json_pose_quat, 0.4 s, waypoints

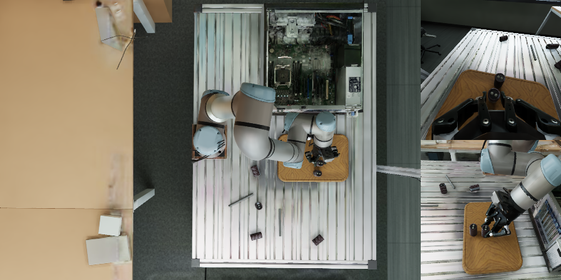R 491 -89 51, 11 -55 -83, -98 -20 0, 40. Camera 52 -37 2010, -2 2 -100, 100 1 -2
{"arm": {"position": [0.491, -0.089, 0.051], "rotation": [0.186, 0.742, -0.603, 0.226], "gripper": 0.040}}

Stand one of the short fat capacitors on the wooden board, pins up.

{"arm": {"position": [0.491, -0.090, 0.059], "rotation": [0.186, 0.738, -0.608, 0.226], "gripper": 0.038}}
